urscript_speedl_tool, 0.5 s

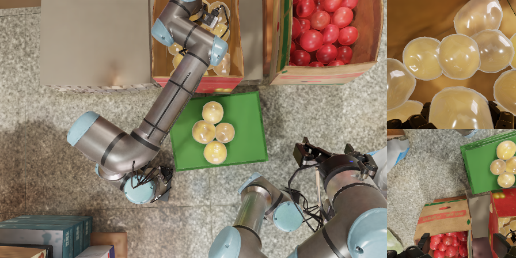R 235 691 12, 8 89 45, -99 1 16, 88. L -86 1102 447, 0 100 0, -51 0 -86, 77. Camera 1205, -9 99 7, 100 9 0

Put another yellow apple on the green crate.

speedl(in_tool([0.000, 0.000, 0.000, 0.00, 0.00, 0.00]), a=5) # right
rq_move(0) # right
speedl(in_tool([0.186, 0.085, -0.252, 0.39, 0.09, -0.09]), a=5) # left
rq_move(146) # left
